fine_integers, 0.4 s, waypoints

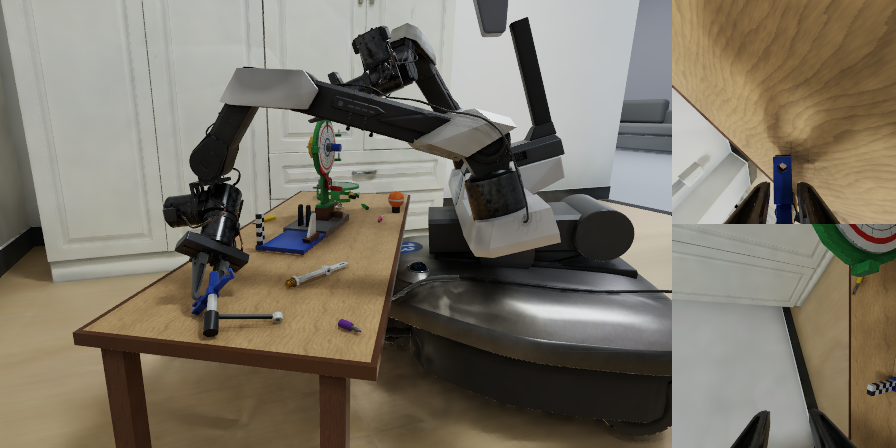R 331 132 601, 93 2 -37, -37 -3 -93, 28. L 405 494 331, -14 75 -65, -66 -56 -50, 20. Camera 76 1048 600, 21 -95 -25, -98 -21 0
33108,13165,60099,-15144,14493,-10011,2775,40477,49425,33107,-22114,7631,5338,1983

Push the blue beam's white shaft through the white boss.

33108,13164,60084,-15145,14492,-10007,2800,40373,50014,32333,-22185,7557,5356,0
